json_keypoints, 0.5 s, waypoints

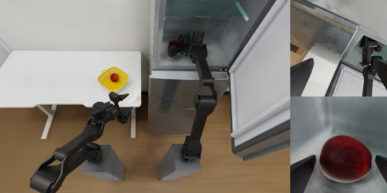R 597 -215 370, 83 37 -43, 41 -91 1, 86. L 255 70 265, 68 -72 -16, 41 18 90, 85. Camera -161 8 964, 54 -3 -84, -2 -100 3
{"right": {"points": [497.7, -259.4, 421.7, 575.2, -167.1, 370.2, 618.4, -263.4, 370.7]}, "left": {"points": [173.8, 155.7, 284.8, 276.5, 79.2, 312.5, 233.6, 60.0, 218.1]}}

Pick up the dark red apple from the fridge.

{"right": {"points": [510.4, -254.8, 415.8, 588.0, -164.3, 364.2, 629.8, -254.6, 364.7]}, "left": {"points": [173.7, 155.7, 284.9, 276.7, 79.3, 312.2, 233.4, 60.6, 217.3]}}
